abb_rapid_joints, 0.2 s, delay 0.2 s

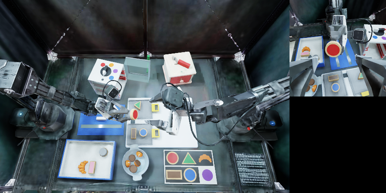R joints 19 -16 22 -49 36 59, -53 -24 329, 16 86 -48, 98 -18 -1, 61. L joints 1 6 56 12 -90 -97, -48 51 282, -17 -88 45, -11 -44 -89, 35. Camera -255 -14 878, 42 1 -91, 1 -100 -1
T_ROB_R: MoveAbsJ [19.3,-16.4,21.7,-49.3,35.5,59.1], vmax, fine, tool0;
T_ROB_R: g_MoveTo 60.6;
T_ROB_L: MoveAbsJ [1.3,6.2,56.1,11.5,-90.2,-96.7], vmax, fine, tool0;
T_ROB_L: g_MoveTo 35.4;

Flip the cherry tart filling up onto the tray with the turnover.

T_ROB_R: g_MoveTo 61.4;
T_ROB_L: MoveAbsJ [2.8,7.2,56.3,12.3,-93.7,-96.0], vmax, fine, tool0;
T_ROB_L: g_MoveTo 24.2;
